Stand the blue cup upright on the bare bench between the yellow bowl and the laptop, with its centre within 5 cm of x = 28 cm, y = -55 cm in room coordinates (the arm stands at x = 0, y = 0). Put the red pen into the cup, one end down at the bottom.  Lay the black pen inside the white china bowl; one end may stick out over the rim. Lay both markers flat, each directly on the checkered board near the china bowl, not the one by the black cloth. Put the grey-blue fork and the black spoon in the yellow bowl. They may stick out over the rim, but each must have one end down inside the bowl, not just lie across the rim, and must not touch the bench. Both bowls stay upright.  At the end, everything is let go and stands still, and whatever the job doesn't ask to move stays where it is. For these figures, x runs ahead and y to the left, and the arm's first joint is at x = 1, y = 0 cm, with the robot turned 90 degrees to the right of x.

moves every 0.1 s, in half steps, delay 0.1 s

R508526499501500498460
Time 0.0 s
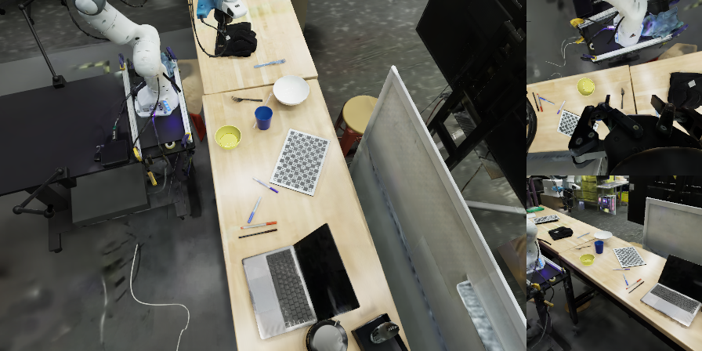C562 R455758538477597492500508600089e351692538

R516552499501500496460
R525578496503502492460
R531594496502502491468
R530600493503502490477
R524576495503502492486
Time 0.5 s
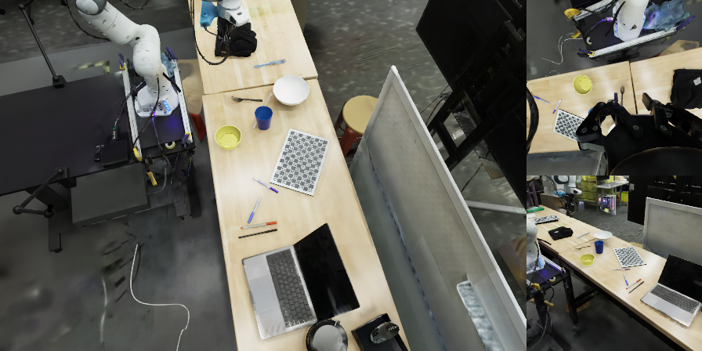C562 R458768538480598493500507600054e352691538

R522574494502504491500
R525576494503504490500
R530586493503504490500
R523572492502504491500
R523574492502504491500
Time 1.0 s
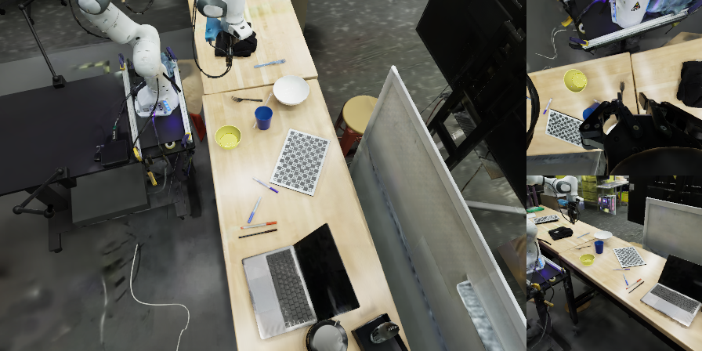C562 R462783538484599495500505600044e355691538

R526578492502504491500
R529588492503504490500
R524572491502504491500
R524574491502504491500
R527578490502502491500
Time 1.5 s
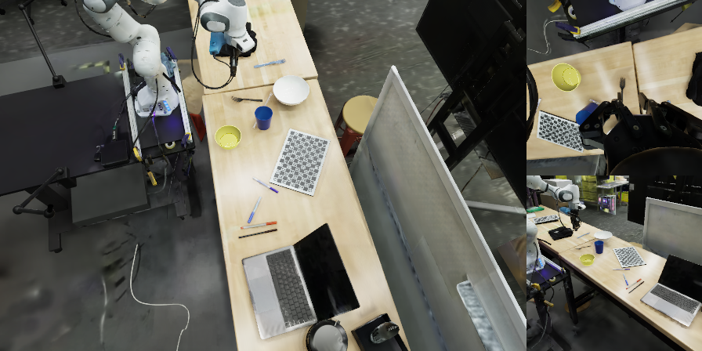C562 R467797538489599496501504600044e361689538

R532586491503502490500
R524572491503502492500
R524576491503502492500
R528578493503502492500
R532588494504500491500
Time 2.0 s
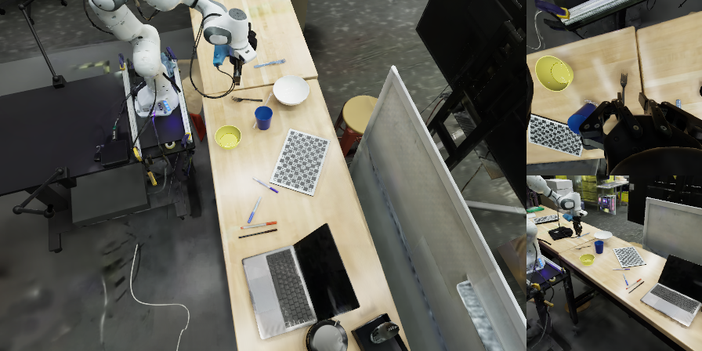C562 R471811537493600497503503600044e369688539

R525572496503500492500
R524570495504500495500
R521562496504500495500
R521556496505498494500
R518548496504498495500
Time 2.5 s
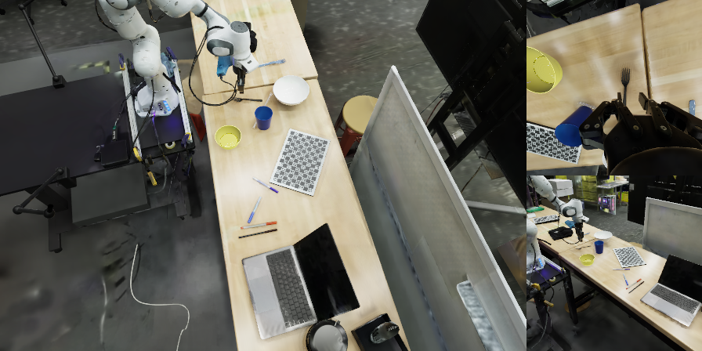C562 R475824536497600498504502600044e381688540

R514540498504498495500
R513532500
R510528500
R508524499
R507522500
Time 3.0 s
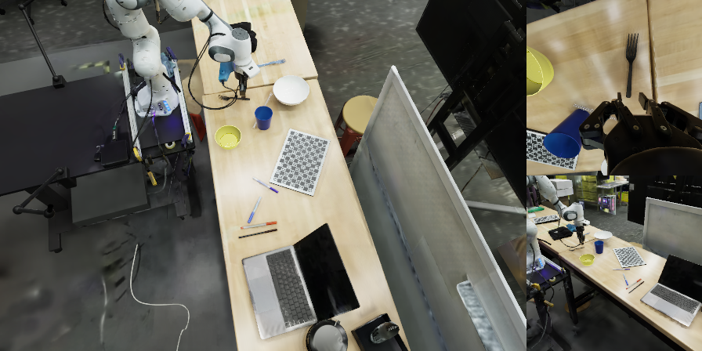C562 R477831536498600499504501600044e388689541

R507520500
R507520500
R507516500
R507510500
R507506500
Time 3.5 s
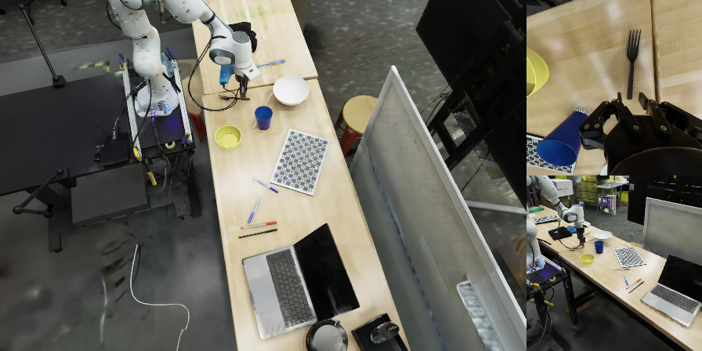C562 R477835536498600499504501600044e392690541

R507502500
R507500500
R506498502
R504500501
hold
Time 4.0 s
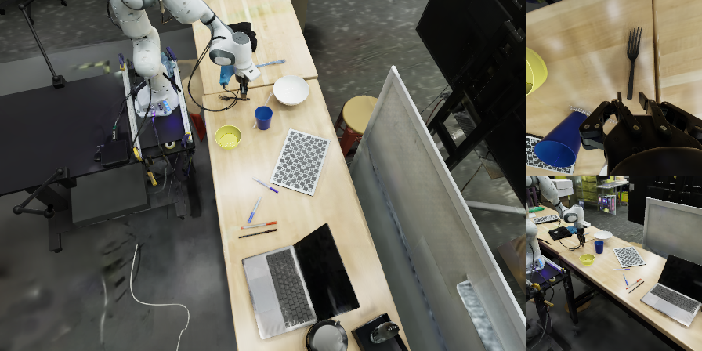C562 R477835536499600500504500600044e392690541

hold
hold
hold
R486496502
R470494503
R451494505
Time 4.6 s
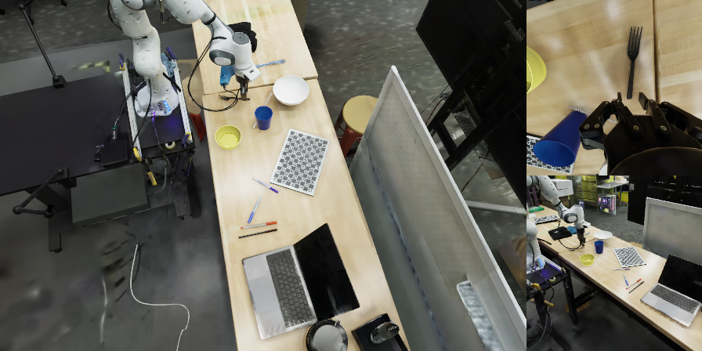C562 R477836536499600500503500600044e392690541

R441492508
R440490507
R444486505
R456486502
R463486499496502495500
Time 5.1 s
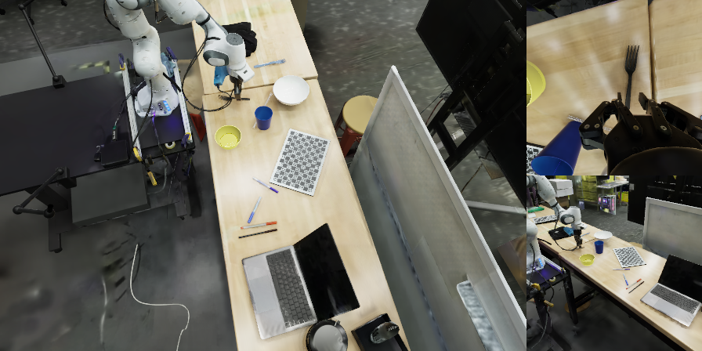C562 R469837538498600501502499600044e388689540

R468486499496504495500
R470488497498504496500
R470488497498504496500
R471488495
R472490494497504498500
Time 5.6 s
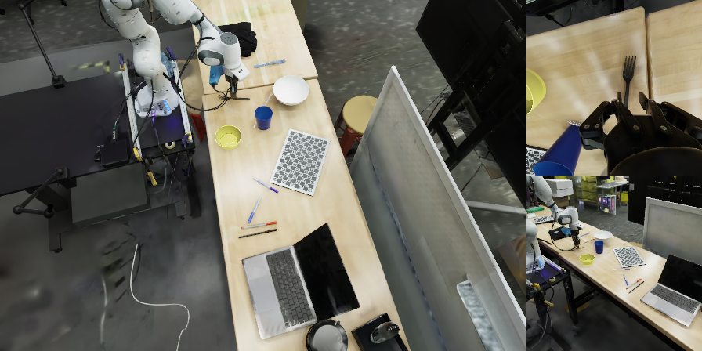C562 R465837539499600501502499600044e383688540

R478490493497504498500
R484488491497504498500
R490488490497504498500
R493488490497504498500
R493490490497504498500
